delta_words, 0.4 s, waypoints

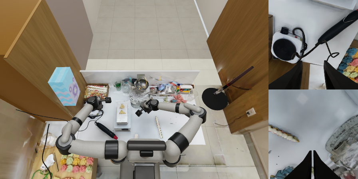R 91 1154 465, 1 100 1, -65 0 76, 3. L -291 1061 455, 0 100 0, 25 0 -97, 33. Camera 1346, -1 86 50, 100 1 0

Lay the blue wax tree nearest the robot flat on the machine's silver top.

R right 149 down 32 away 14 cw 14 open 1 L right 0 open 1
